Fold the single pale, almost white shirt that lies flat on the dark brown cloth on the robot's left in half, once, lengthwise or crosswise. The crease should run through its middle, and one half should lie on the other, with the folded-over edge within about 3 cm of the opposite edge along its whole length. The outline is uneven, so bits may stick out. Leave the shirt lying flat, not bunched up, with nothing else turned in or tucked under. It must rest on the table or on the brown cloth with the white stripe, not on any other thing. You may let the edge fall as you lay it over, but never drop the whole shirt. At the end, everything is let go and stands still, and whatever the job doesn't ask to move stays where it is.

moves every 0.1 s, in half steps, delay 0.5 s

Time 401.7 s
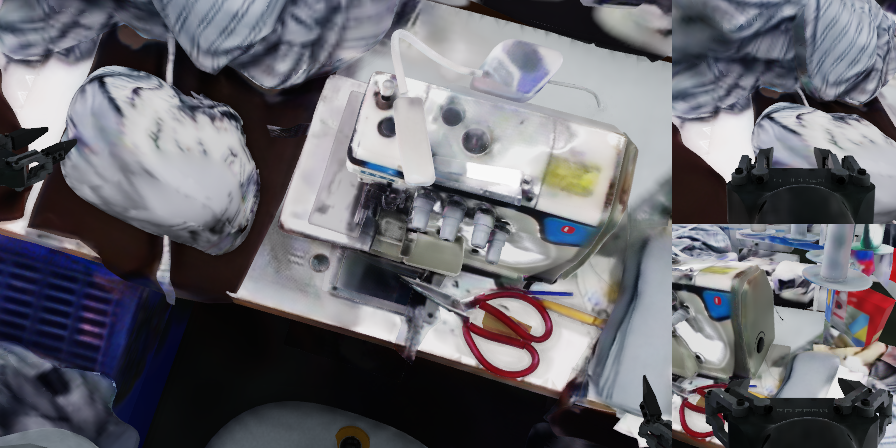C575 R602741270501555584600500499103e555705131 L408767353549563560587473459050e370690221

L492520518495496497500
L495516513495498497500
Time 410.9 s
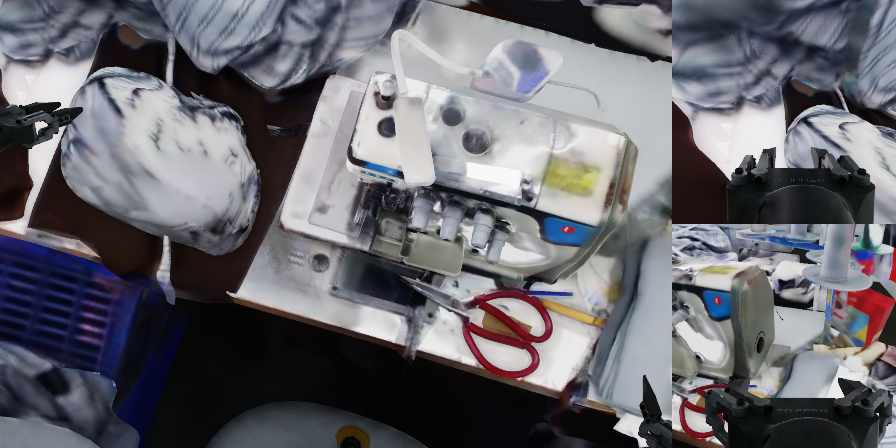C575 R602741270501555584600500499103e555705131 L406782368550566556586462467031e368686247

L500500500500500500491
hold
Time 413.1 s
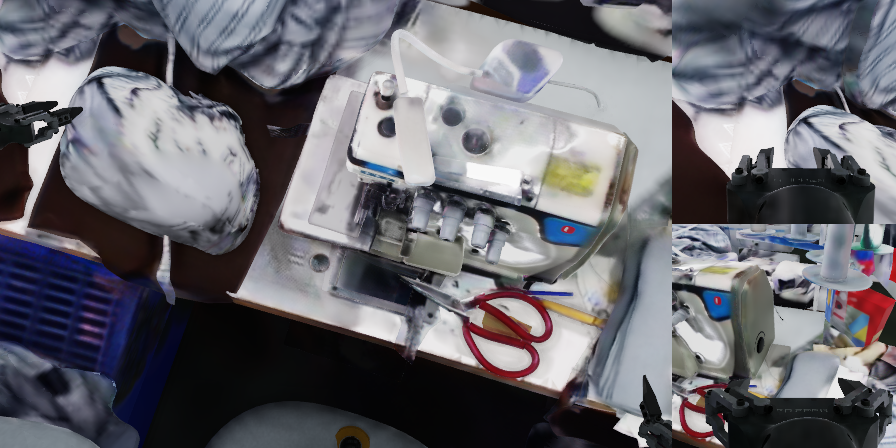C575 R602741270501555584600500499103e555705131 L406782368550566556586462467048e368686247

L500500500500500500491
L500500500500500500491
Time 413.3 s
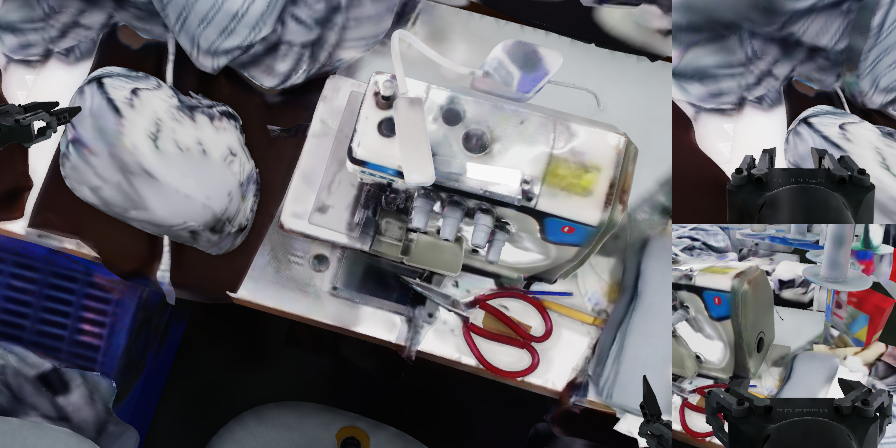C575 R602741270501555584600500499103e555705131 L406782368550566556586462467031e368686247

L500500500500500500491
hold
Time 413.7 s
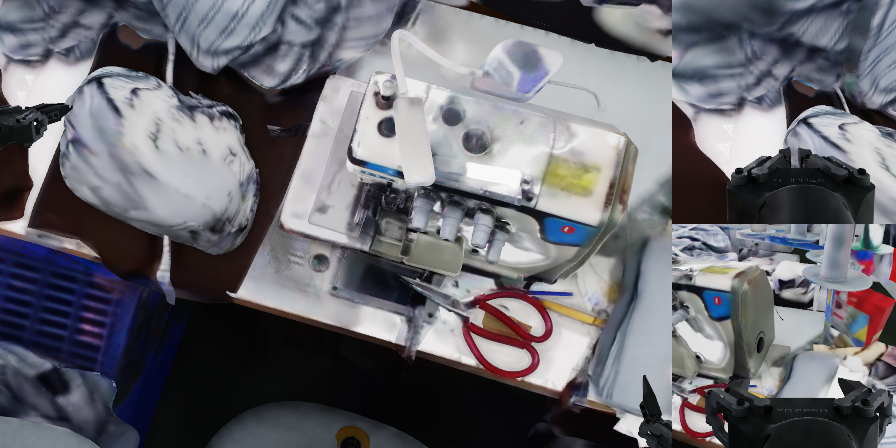C575 R602741270501555584600500499103e555705131 L406782368550566556586462467009e367686247

hold
L502484500503500503491
L502468500503498505491
L510444498504500509491
L516426497505502513491
L538408494508502517491
L553396489510502518491
L575398480510504518491e493472457
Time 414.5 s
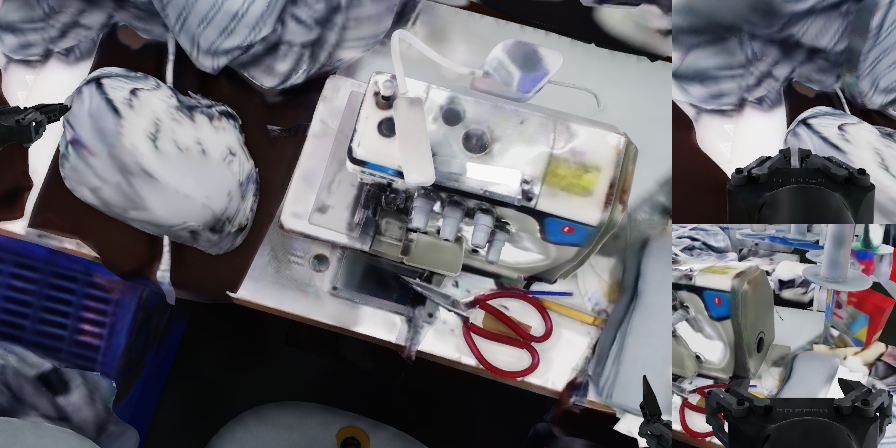C575 R602741270501555584600500499103e555705131 L406780368548566557588464468009e366684245

L583406478510504518491e492470471
L587428475510504516491
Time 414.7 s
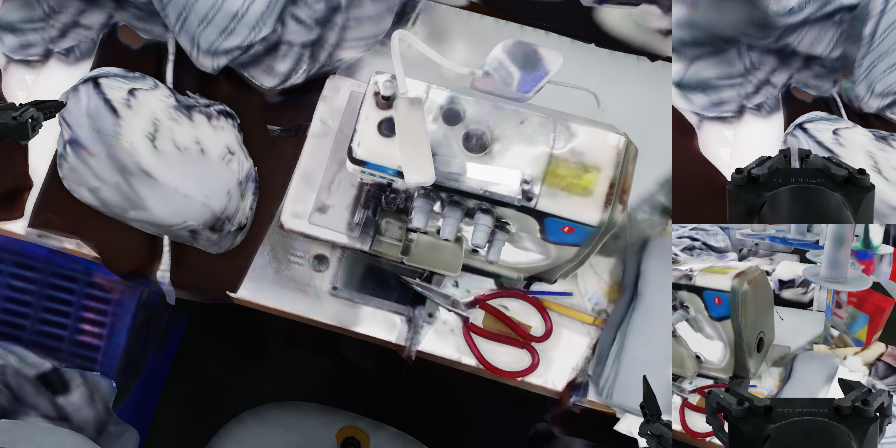C575 R602741270501555584600500499103e555705131 L406775367546568558589467468009e365681243

L581446476509504512491
L577458475504504511491e494472510
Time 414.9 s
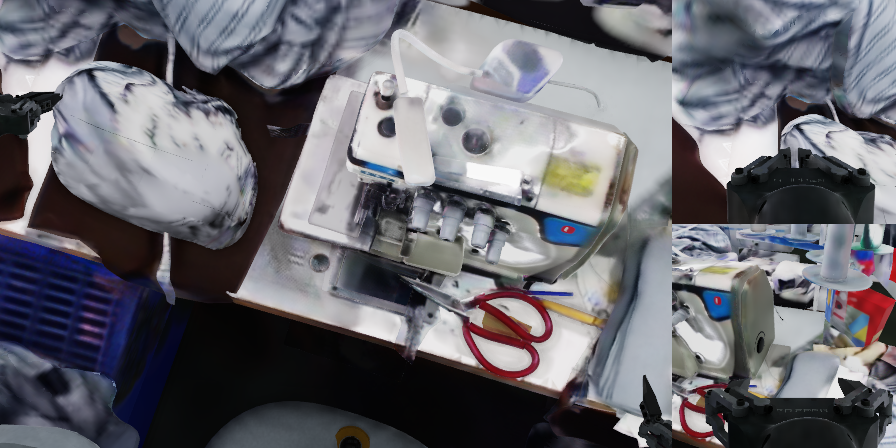C575 R602741270501555584600500499103e555705131 L409764366539570560592476468009e364677237

L548472488504502507491e490460519
L552480487506504507491
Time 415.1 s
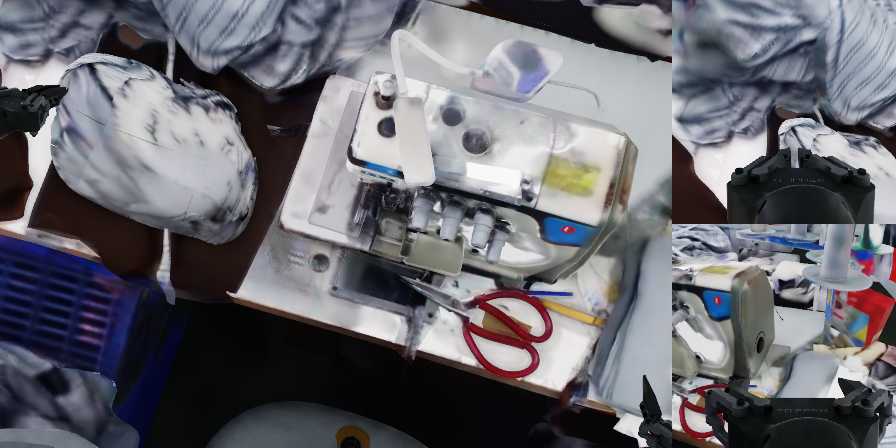C575 R602741270501555584600500499103e555705131 L416755364533571562593485467009e363676234

L557486480504500511491
L580482473504502511491e496470546
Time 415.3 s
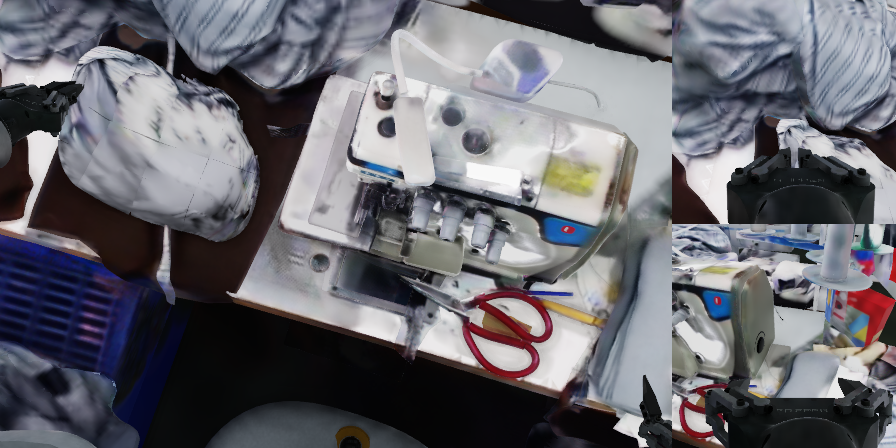C575 R602741270501555584600500499103e555705131 L421751362530571563594489467009e363674233

L558484483503504505491e496468538
L553496482504504507491
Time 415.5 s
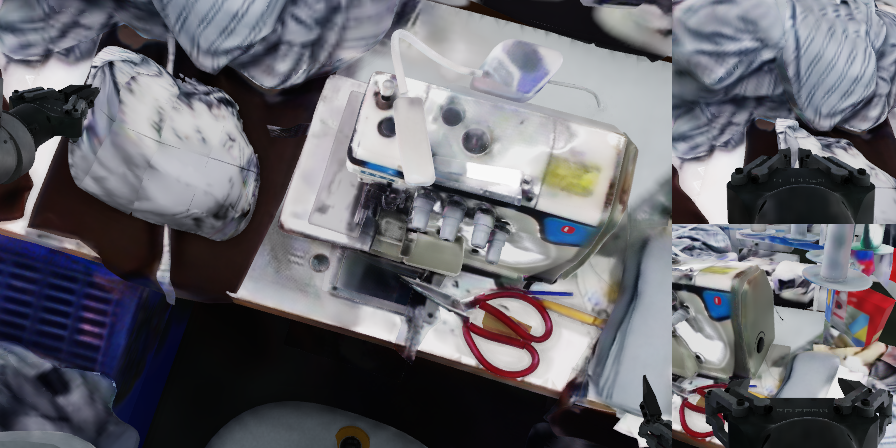C575 R602741270501555584600500499103e555705131 L429747360528571564594494466009e363672234

L557502482507500513491
L582504470504504511491
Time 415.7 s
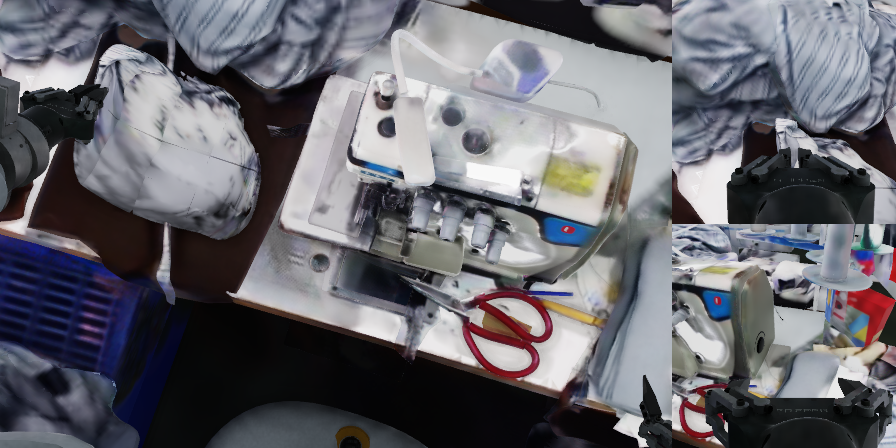C575 R602741270501555584600500499103e555705131 L432746358523572566595499468009e362669237

L553500480503504505491
L545512482504502507491
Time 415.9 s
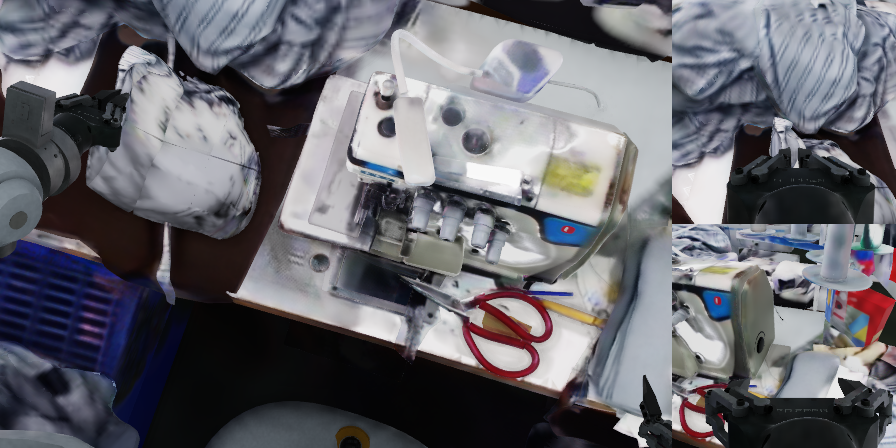C575 R602741270501555584600500499103e555705131 L439745356523571566594501466009e362667241

L553522482505498513491
L572526472503504514491
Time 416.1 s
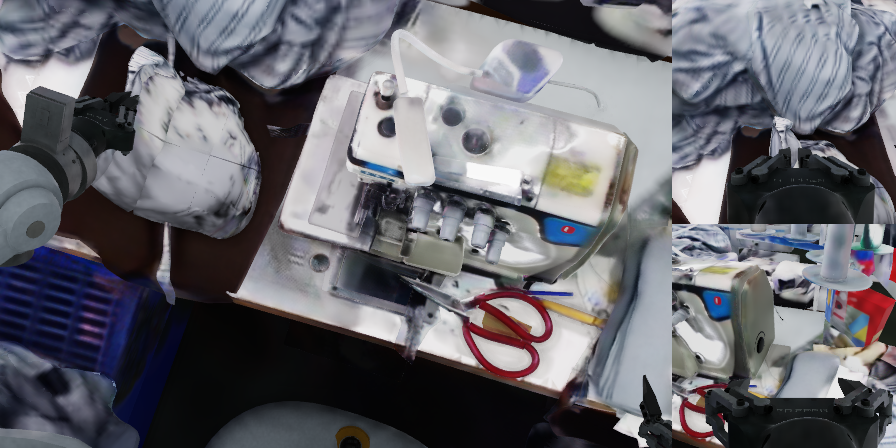C575 R602741270501555584600500499103e555705131 L443745355518571568594507468009e362663248

L543518483502504508491
L535528484502502508491
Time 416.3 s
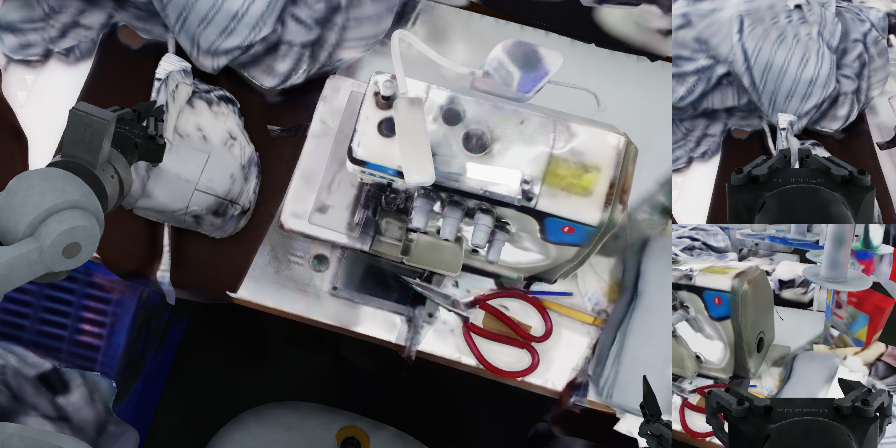C575 R602741270501555584600500499103e555705131 L448745353517571569594509467009e363661254

L541540483505500513491
L551546479503502514491
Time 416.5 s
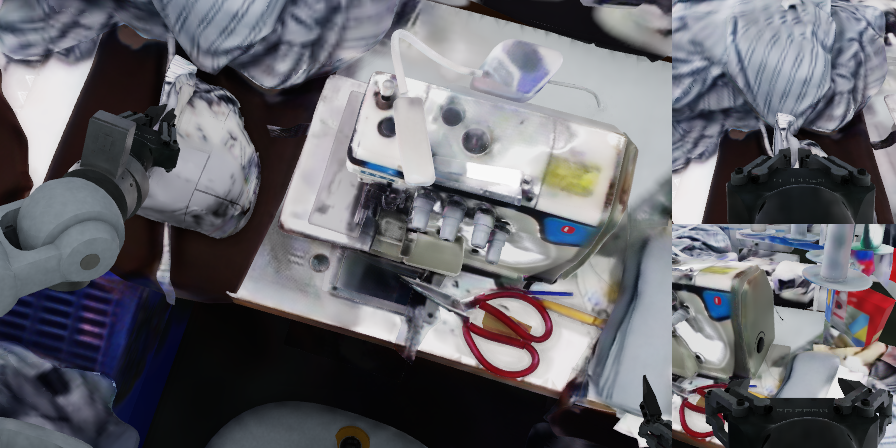C575 R602741270501555584600500499103e555705131 L452747352514570570594513468009e366656264

L532532487502500508491
L519530492502500508491
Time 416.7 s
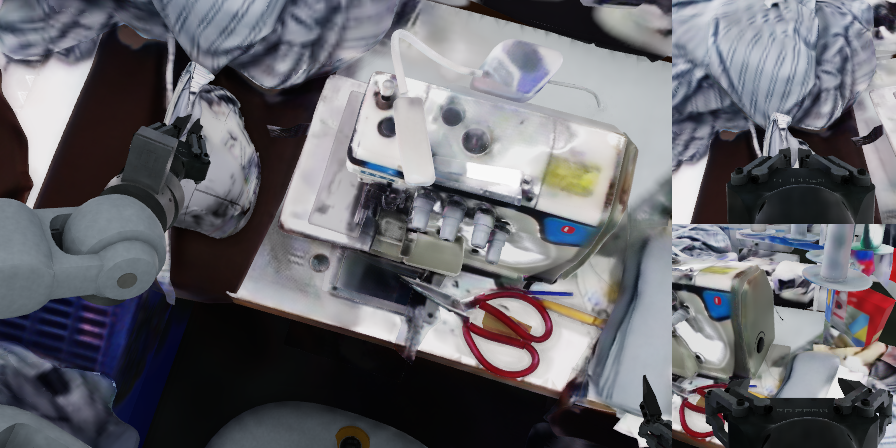C575 R602741270501555584600500499103e555705131 L459749350512570571593517467009e372649279

L515532493502500508491
L513534493502500508491
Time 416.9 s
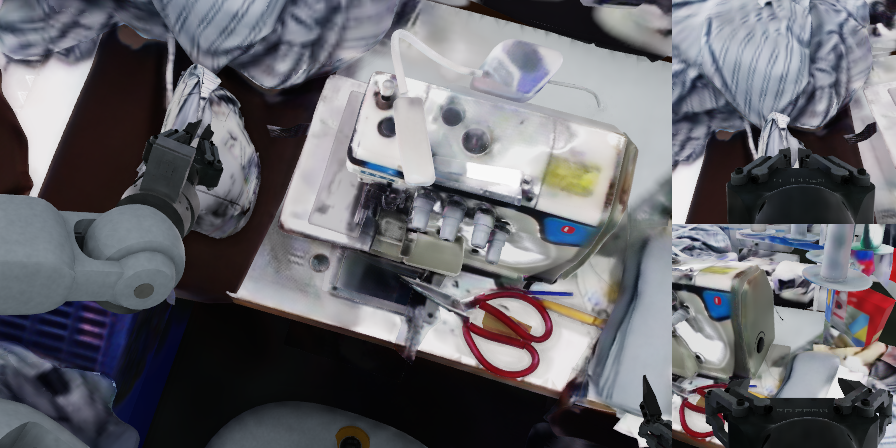C575 R602741270501555584600500499103e555705131 L464752348509568572592522468009e382647292

L509528496501498506491
L509522496e552498534
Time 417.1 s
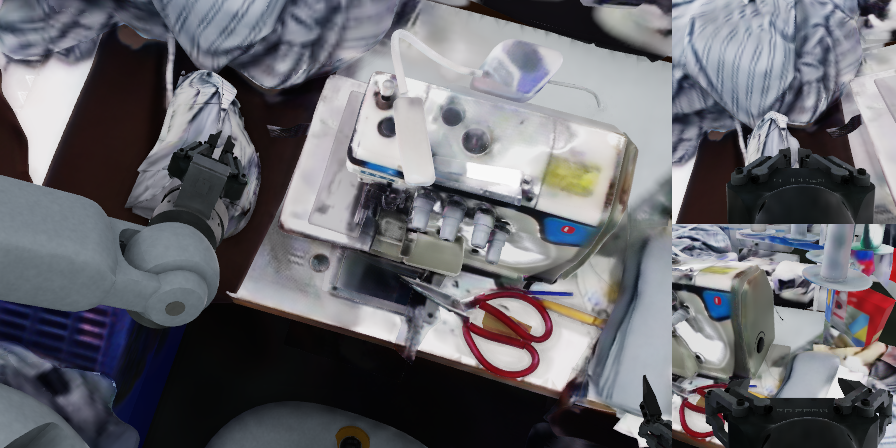C575 R602741270501555584600500499103e555705131 L468756346507568573591525468009e391648302

L505518497499498504491e551490530
L502514498501500506492
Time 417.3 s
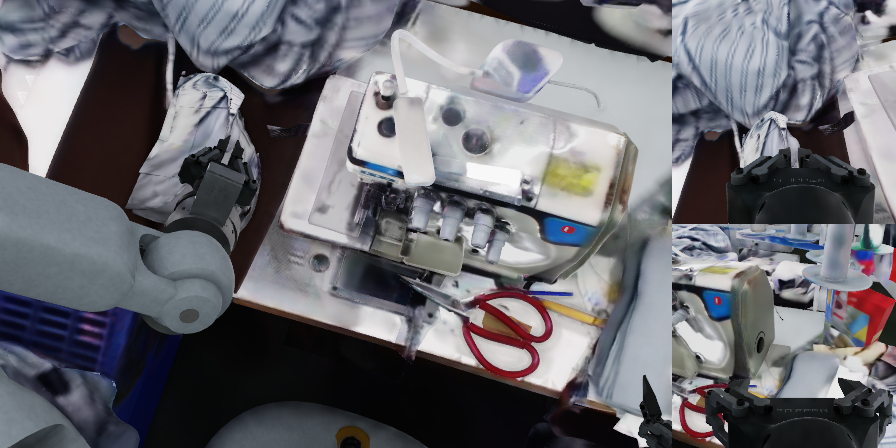C575 R602741270501555584600500499103e555705131 L470759345506567574590528468009e396650306

L502514498
L502516498501500504492
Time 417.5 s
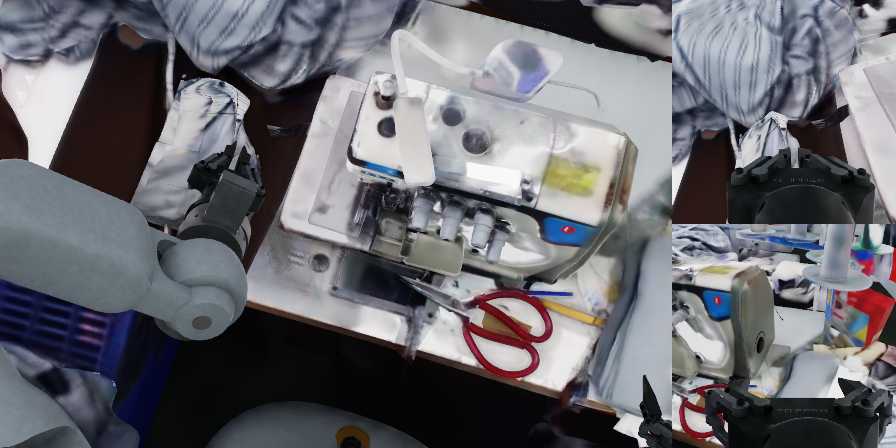C575 R602741270501555584600500499103e555705131 L472761345504567574590530468009e401651310

L502514498e547488520
L502514498e552482522
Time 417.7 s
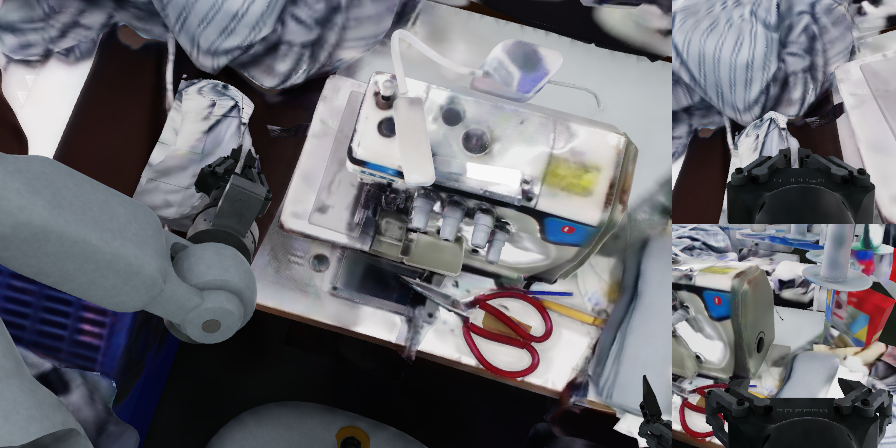C575 R602741270501555584600500499103e555705131 L473763345503567574590531468009e406651312

L498508498
L496506499
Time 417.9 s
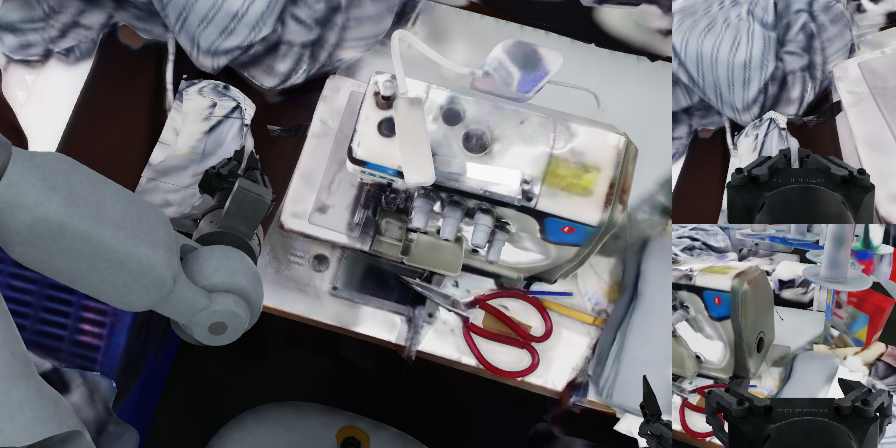C575 R602741270501555584600500499103e555705131 L473764345503566575589532469009e409651314

L496504499
L496504499
